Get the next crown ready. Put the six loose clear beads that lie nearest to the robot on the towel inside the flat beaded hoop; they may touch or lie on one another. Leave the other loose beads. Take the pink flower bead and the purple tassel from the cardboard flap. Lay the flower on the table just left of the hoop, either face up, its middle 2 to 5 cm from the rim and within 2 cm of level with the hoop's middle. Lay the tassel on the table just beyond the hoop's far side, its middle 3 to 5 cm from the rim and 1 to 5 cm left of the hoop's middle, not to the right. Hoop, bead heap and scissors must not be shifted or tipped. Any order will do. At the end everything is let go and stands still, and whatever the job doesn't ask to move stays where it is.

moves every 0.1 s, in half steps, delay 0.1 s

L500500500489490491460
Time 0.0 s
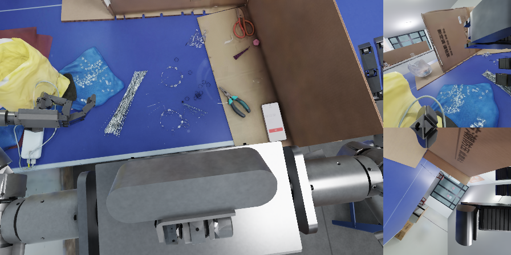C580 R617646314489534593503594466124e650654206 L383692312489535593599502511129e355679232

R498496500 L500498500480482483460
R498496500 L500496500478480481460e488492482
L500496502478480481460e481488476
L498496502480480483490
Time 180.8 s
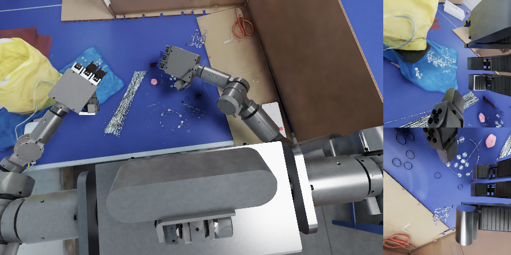C580 R488709345512596525559513420035e573690261 L412689320484597520514483597022e338658215

R526496501500506500500
R524494503500506500500
R524492503500504500500
R524488503500504500500
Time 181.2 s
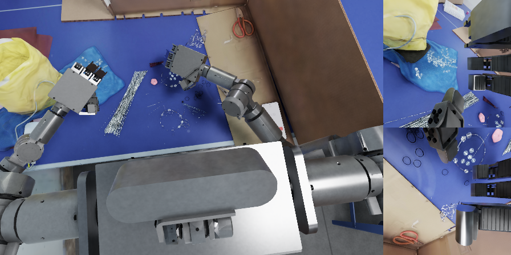C580 R494708346513596525556514418035e574691258 L412689320484597520514483597022e338658215

R524488501498504500500
R522488501500504500500
R520490502
R518490502500504500500
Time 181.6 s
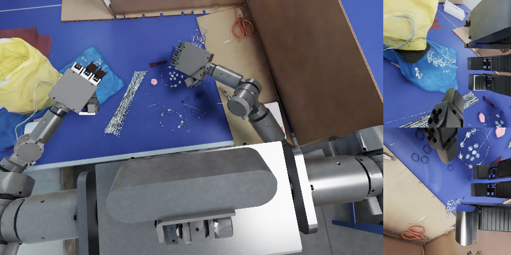C580 R499705346514596524553514417036e575691257 L412689320484597520514483597022e338658215

R516490502
R514492502
R508496501
R514470502
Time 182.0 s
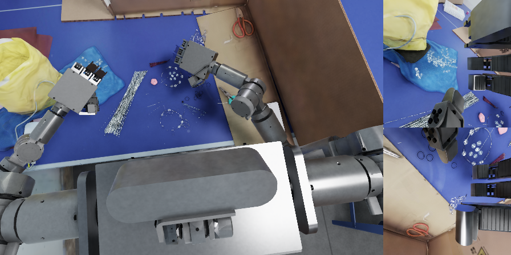C580 R502703346514596524552513416036e575691257 L412689320484597520514483597022e338658215

R522444503
R514464502
R502492500
hold
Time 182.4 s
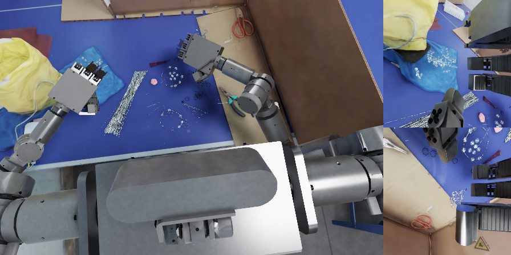C580 R505696347514596524552514415036e575691259 L412689320484597520514483597022e338658215

hold
hold
hold
hold
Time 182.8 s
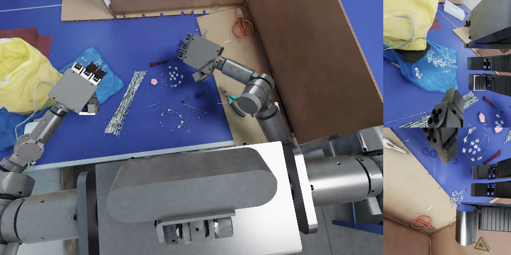C580 R505696347514596524552514415036e575691259 L412689320484597520514483597022e338658215

hold
hold
hold
hold
